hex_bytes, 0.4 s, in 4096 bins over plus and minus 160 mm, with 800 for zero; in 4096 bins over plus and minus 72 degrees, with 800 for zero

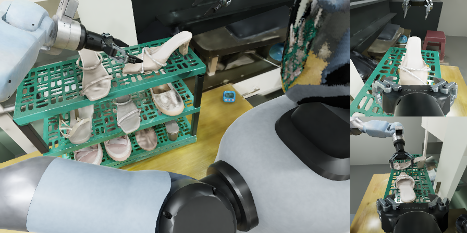R 80 292 727, -78 53 -33, -39 0 92, 87. L -128 381 604, 70 56 45, 54 0 -84, 102. Camera 887, 0 75 66, 100 0 0

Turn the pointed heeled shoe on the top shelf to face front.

8008008008008008002627D4810A137FF7FF800010
